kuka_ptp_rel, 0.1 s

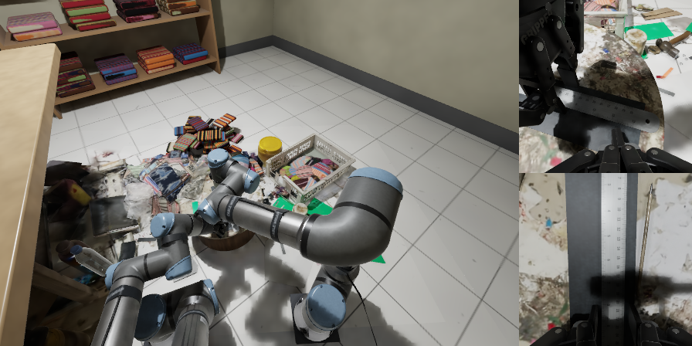R joints -36 -96 -107 -67 90 34, 409 54 28, 0 0 -100, 32 -95 0, 37. L joints -74 -50 -152 -51 53 64, 322 62 27, 39 -51 -77, -80 -60 0, 0. Camera -118 -65 846, 66 -3 -75, -5 -100 0

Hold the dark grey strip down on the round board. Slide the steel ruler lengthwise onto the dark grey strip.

R: PTP_REL {A1 0.00, A2 0.20, A3 0.41, A4 -0.64, A5 0.00, A6 0.00}
R: GRIP(57.0)
L: GRIP(0.0)
